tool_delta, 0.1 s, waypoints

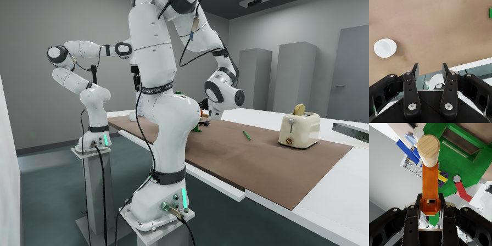R 73 140 1090, -46 22 86, -68 53 -50, 31. L -348 56 1413, 0 100 0, 40 1 -92, 44. Camera 327, 0 22 98, 100 0 0

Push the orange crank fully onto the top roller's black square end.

R496506501503502492469 L500499500500500499501
